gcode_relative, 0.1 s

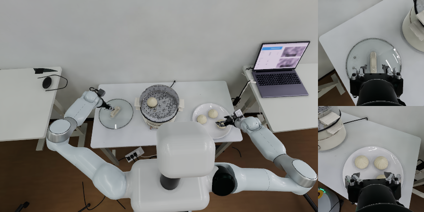R 453 -440 151, 51 26 -82, 47 -88 1, 83. L 613 374 135, 28 -21 -94, -57 -82 1, 51. Camera -109 46 1375, 50 -3 -87, -6 -100 0

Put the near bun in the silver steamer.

T1 G91 G1 X-3.5 Y-18.3 Z-15.8 A0.3 B-0.1 C-1.0 S83.4
T2 G91 G1 X-0.3 Y-0.3 Z-0.1 A0.0 B0.0 C0.0 S49.7
